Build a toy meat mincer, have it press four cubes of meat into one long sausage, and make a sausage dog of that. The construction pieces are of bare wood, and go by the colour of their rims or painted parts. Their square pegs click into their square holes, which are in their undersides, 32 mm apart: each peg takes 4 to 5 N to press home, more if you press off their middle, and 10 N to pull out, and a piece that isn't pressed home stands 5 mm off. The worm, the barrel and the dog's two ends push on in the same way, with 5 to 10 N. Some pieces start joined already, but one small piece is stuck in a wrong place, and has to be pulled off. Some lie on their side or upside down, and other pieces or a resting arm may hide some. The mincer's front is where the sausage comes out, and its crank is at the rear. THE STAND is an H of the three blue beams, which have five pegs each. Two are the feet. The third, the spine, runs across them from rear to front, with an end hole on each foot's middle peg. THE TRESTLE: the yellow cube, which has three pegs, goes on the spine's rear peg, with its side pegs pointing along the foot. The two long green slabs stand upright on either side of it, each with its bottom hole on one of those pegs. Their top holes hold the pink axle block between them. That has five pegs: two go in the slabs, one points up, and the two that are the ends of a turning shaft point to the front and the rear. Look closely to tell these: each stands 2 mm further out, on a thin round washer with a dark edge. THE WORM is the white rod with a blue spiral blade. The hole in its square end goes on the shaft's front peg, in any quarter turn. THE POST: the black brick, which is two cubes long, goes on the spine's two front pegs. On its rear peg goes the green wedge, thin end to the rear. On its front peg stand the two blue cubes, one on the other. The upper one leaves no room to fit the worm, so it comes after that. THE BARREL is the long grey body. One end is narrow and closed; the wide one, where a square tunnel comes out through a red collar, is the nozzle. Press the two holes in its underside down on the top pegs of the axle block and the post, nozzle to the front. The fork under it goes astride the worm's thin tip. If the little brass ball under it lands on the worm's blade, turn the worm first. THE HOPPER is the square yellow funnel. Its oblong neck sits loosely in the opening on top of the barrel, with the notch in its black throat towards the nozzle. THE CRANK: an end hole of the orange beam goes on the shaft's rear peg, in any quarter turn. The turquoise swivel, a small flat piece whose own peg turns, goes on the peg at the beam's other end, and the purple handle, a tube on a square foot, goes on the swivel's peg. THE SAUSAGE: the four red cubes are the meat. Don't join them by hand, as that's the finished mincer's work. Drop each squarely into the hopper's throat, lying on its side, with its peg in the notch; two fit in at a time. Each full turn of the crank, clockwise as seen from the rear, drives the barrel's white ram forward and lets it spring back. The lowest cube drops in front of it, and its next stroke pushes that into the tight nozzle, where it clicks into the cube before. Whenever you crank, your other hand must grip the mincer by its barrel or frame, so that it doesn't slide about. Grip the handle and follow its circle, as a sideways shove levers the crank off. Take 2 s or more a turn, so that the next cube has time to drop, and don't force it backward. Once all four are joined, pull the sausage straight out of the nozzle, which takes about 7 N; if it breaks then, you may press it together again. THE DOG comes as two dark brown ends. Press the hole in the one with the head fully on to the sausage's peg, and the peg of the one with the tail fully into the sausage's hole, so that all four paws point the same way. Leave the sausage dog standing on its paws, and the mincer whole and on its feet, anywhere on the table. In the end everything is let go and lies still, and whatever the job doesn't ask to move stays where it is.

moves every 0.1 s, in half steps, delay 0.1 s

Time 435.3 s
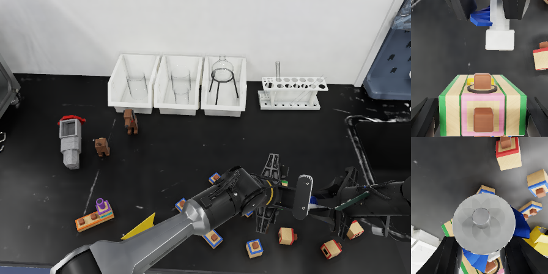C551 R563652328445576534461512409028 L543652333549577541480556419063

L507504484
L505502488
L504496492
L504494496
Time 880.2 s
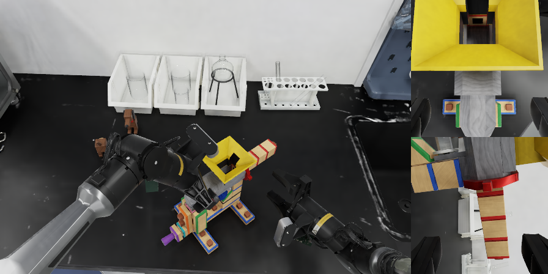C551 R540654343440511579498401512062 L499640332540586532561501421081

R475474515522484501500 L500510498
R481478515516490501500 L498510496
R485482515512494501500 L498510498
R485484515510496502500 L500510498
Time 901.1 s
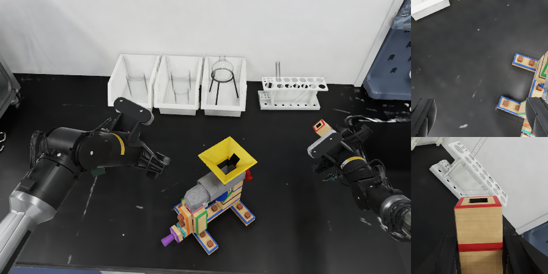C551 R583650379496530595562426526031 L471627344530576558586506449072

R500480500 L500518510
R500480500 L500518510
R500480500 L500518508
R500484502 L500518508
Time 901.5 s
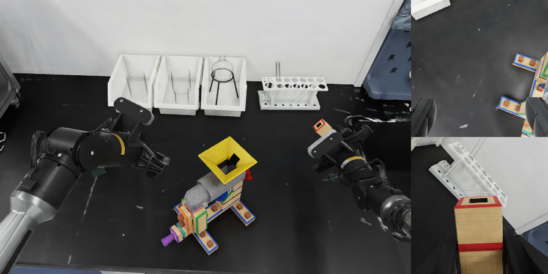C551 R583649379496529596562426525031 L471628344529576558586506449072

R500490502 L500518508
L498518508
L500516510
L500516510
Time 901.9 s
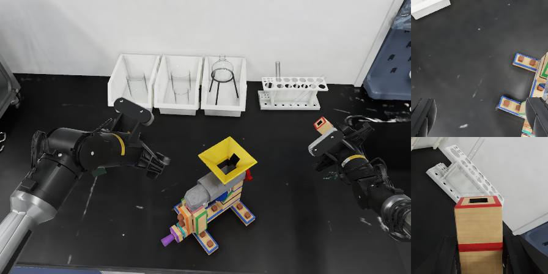C551 R583648379496529596562425525031 L471628344529576558586506449072

L500516508
L500516508
L500516508
L500516508
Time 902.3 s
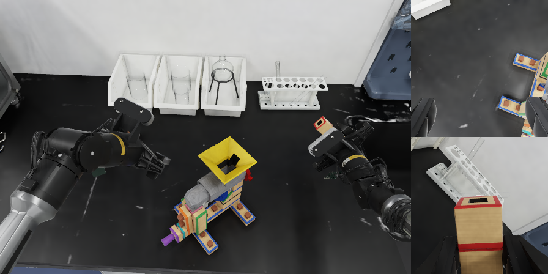C551 R583648379496529596561425525031 L471628344529576558586506449072

L500516510
L500514508
L500510504
L500506502
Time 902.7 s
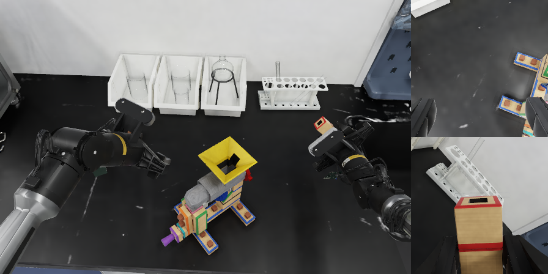C551 R583648379496528596561425525031 L471629345529577557586506449072

L500504502
L500504502
L500504502
L500504502
L500504502
L498504502
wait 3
R504504498498502504490 L492498506500498498500
R508506498496504506490 L482494511502494498500
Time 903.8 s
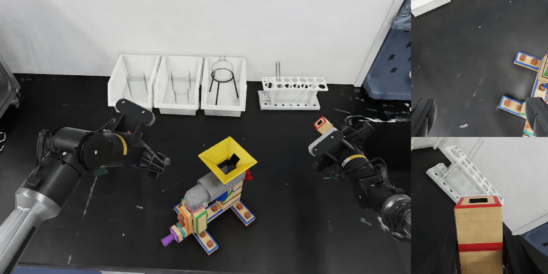C551 R583648379496529596562425525031 L471630345528577557586505450072

R518514495491510512490 L461494528506484498500
R524518493487514519490 L450492540510476496500
R520516493489512519490 L454494538510478496500
R518514495491512516490 L458502536506480498494
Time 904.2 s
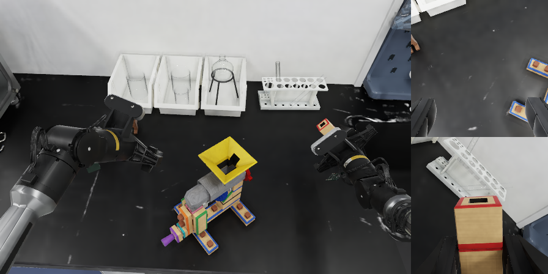C551 R586650378500534594568431525031 L464629351523574563591506459072

R516510495491510514490 L463508532504482498494
R514510495493510514490 L465508530504484498500
R514508495493510512490 L471504525504486498500
R510506498494508508490 L477502521504490500500
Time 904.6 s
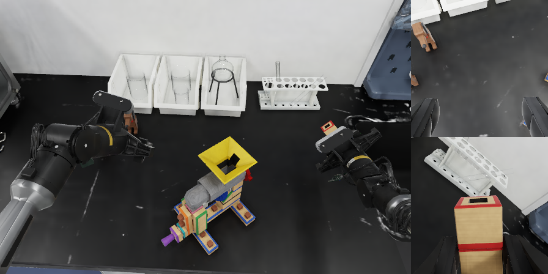C551 R588651377502538593574437524031 L459631355518573565595505468067

R508506498496506508490 L481502517504492500500
R506506498496504506490 L487498513504494500500
R506506498496504506490 L486496511504494500500
R504506498496504504490 L486498511504494500500
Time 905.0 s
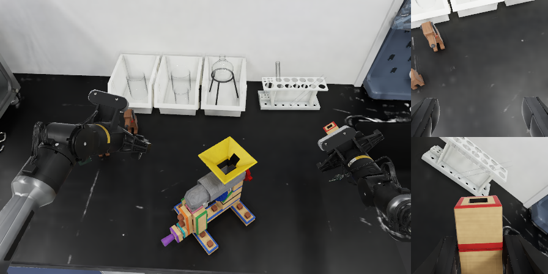C551 R589652377504540592577440523031 L456632358516573566596505472067

R504504498 L485498513504494500500
R504504498498502504490 L487500513504494500500
R504504498 L490498508
R502504498 L494496504
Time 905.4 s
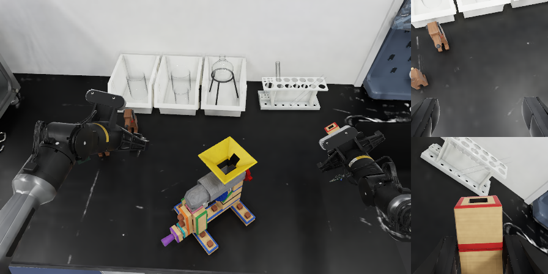C551 R590652377504540591579443522031 L455633359514572567597504475067

L496494502
L496494500
R498504500 L496494500
R498504500 L498494500
L498492500
L498492500
R500504498 L498492500
L498492500
L498492500
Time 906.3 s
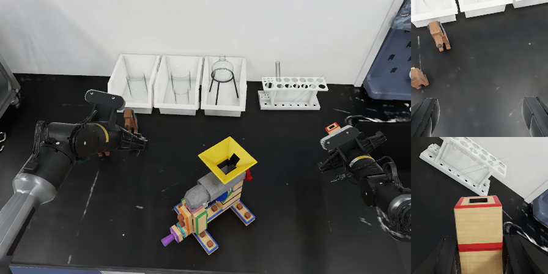C551 R590652377504540591579443522031 L454633360514572567597504475067

L498494500
L498494500
L500494500
L500496500
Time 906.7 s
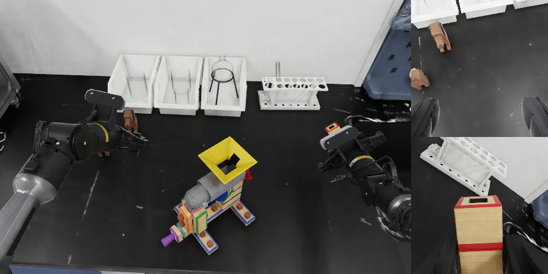C551 R590652377504540591579442522031 L454633360514572568597505475067

R502506496496502502490 L490492508502496500500
R504508494492504506490 L483490517506494500500
R509514488489510513490 L466496538508486498500
R513516485487514519490 L453504554510480498500
R515514487487514519490 L455506554510480498500
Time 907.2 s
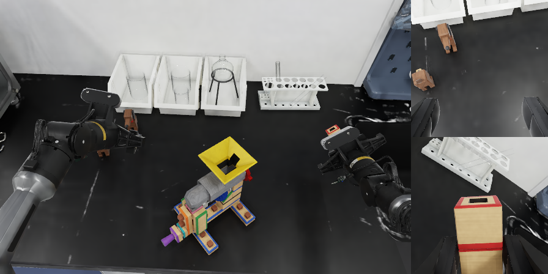C551 R591654375505545589582447522031 L450634364510571570598504482067

R515516485487516523490 L457512558510480498495
R517516483485518523490 L459516564510482496495
R517516483485520523490 L457518570512480495500
R512510489489514517490 L468508552510486498500
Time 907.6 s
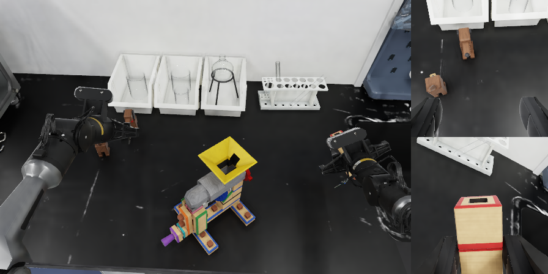C551 R594657372508553584589458518031 L443641374503569572600503493062

R512510489491514518490 L480510551510490498500
R511512485489516521490 L487514559510492500500
R513514481487518523490 L487520571512492497500
R509512488489514519490 L491510555510494500500
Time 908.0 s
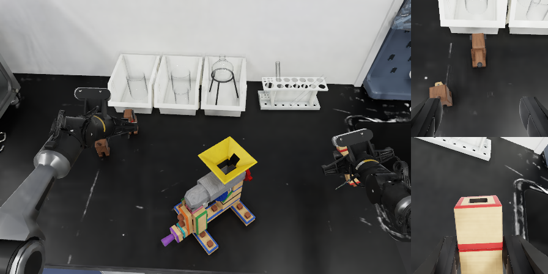C551 R595659369510559580594469512031 L440648383499568573600501500062

R507512486489514519490 L497508554510496500500
R507514484487516519490 L501508560512498499500
R509516480485518523490 L505514570514498499500
R507512486487514517490 L505504554512500499500
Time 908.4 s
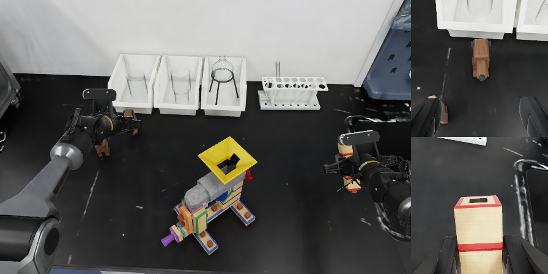C551 R597661367510565575598480504031 L439656393498567574600500502062

R507516480485516521490 L507502554512500499500
R507522472481522527490 L509498562514500499500
R505520476483518523490 L506484548514500499500
R503522472481520525490 L506476532512500499500
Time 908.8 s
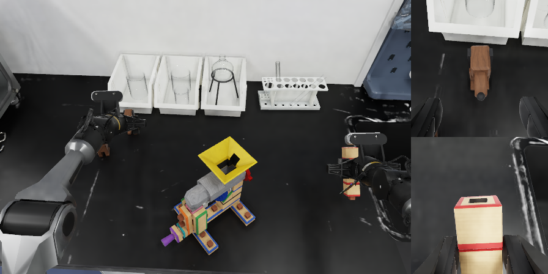C551 R598662363510572569599492494031 L440665401498567574600500503062

R502522468479522529490 L505464522512502501500
R500526460476528535490 L505454516514502501500
R498526458474530537490 L504450510512502501500
R496526456474532537490 L504448506512502501500
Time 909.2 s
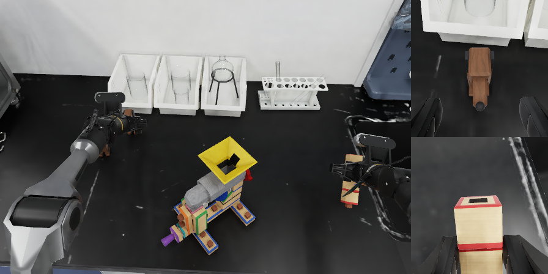C551 R599664358507579560598506480031 L440667403498566575600499503062

R494526456474532535490 L504448504512502501500
R490524456474532535490 L504448504512502501500
R486524455472530535490 L504450504510502502500
R484522453472530535490 L504450504510502502500
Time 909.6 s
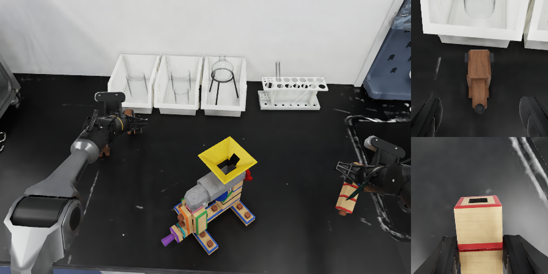C551 R598666352503586551590520461031 L440667404498566575600499503062

R480522449470530535490 L504450502510502502500
R477520447470530535490 L504450502510502502500
R473520445468530538490 L504450504510502502500
R471518447468528536490 L504450504510502502500
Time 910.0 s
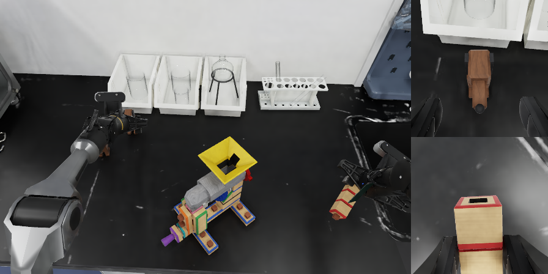C551 R596666346496591541576529442031 L440667404498566575600499503062

R470516451469524531490 L504450502510502502500
R472516455473518527490 L504450502510502502500
R474516459475514523490 L504450502510502502500
R476516461477510521490 L504450504510502502500
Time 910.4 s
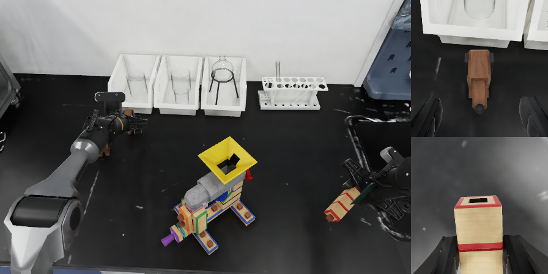C551 R594666342490593535563533430031 L440667404498566575600499503062

R476516463477510519490 L504450504510502502500
R474516463477508519490 L504454502510502502500
R476516467479504517490 L504454502508502502500
R479516469481504515490 L504456502508502502500
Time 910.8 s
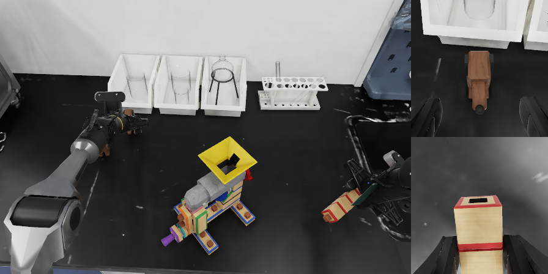C551 R593665339486594531556533425031 L440667404498566575600499503062

R479516469481502515490 L504456502508502502500
R479516471481500513490 L504456502508502502500
R481518473482498511490 L504456502508502502500
R481518477484498511490 L504458500508502502500
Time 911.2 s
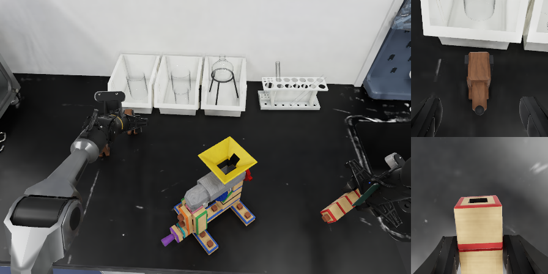C551 R592665338485594530554533422031 L440666404498565576600499503062

R483518477484496509490 L504458500508502502500
R483518477484496509490 L504458500508502502500
R483518477484496509490 L504458500508502502500
R483518477484496509490 L504458500508502502500
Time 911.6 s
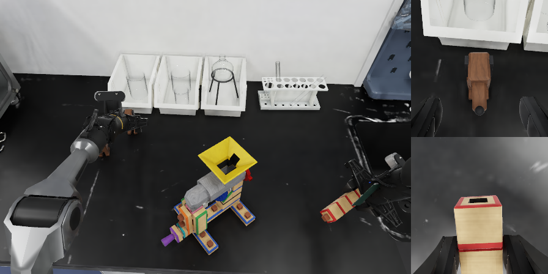C551 R592665338484594530553534422031 L440666404498565576600499503062

R483520477484496509490 L504464500506500502500
R483520477484496509490 L504474502
R485518481486496507490 L502488502
R487516483488496507490 L502494500
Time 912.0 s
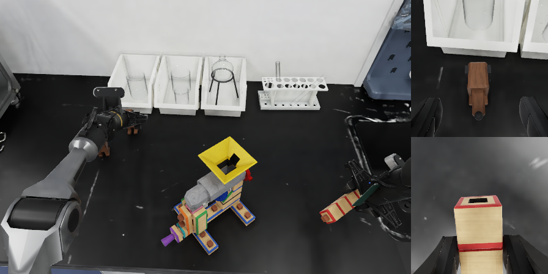C551 R591665338483594529553533422031 L440662404498563578600500503062

R487516483488496507490 L500496500
R487518483488496507490 L500496498
R489518482488496505490 L500496500
R489518482488496505490 L500496500
R489518482488496505490 L500496498
R489518482488496505490 L500496500
R489518482488496505490
R489516484488496505490 L500496498
